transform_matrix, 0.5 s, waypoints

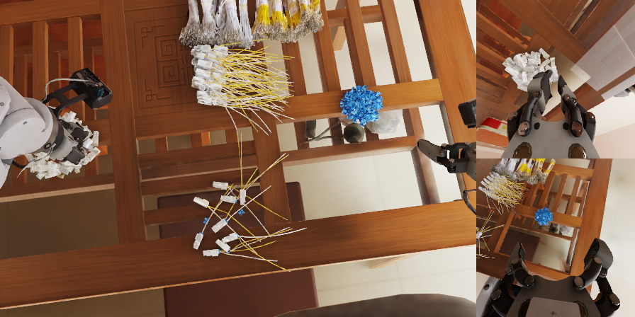R 454 -346 157, 78 22 -58, 26 -96 -1, 121. L 516 289 86, 12 -15 -98, -78 -63 0, 9. Camera 193 41 979, 29 -3 -96, -12 -99 0
right matrix: 0.563 0.265 0.783 0.454 0.145 -0.964 0.221 -0.346 0.814 -0.011 -0.581 0.157; gripper: 0.121
left matrix: 0.617 -0.778 0.121 0.516 -0.763 -0.629 -0.152 0.289 0.194 0.002 -0.981 0.086; gripper: 0.009

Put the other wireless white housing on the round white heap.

left matrix: 0.722 -0.674 0.157 0.532 -0.658 -0.739 -0.143 0.331 0.212 0.000 -0.977 0.083; gripper: 0.000
